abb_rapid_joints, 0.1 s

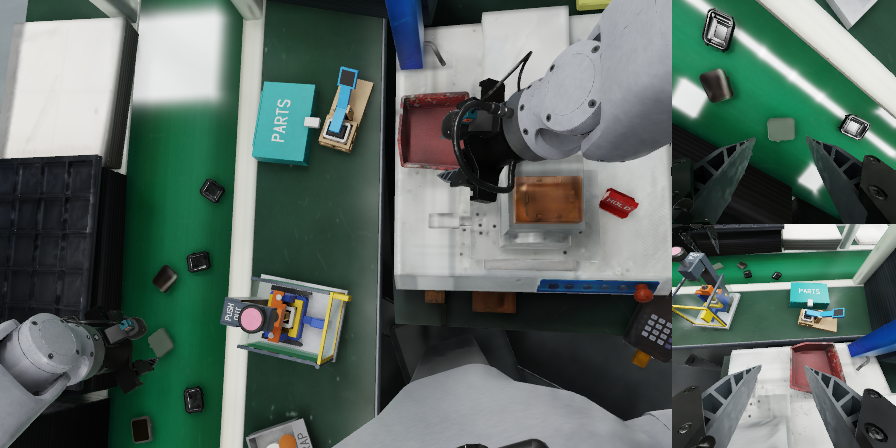R joints 34 -72 -89 -125 98 -25 -5, 308 -98 155, 24 52 -82, 91 -42 0, 49. L joints -24 -14 85 -93 -29 11 -26, 216 465 18, 0 0 -100, -96 -28 0, 60. Camera 136 -40 829, 20 15 -97, -31 -93 -21
T_ROB_R: MoveAbsJ [33.7,-71.8,-89.2,-125.3,98.4,-25.0,-4.5], vmax, fine, tool0;
T_ROB_R: g_MoveTo 49.0;
T_ROB_L: MoveAbsJ [-24.1,-14.3,85.2,-93.5,-28.7,11.5,-26.2], vmax, fine, tool0;
T_ROB_L: g_MoveTo 59.6;

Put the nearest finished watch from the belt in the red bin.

T_ROB_R: g_MoveTo 49.8;
T_ROB_L: MoveAbsJ [-23.4,-14.6,84.8,-93.3,-28.9,11.4,-26.0], vmax, fine, tool0;
T_ROB_L: g_MoveTo 59.7;
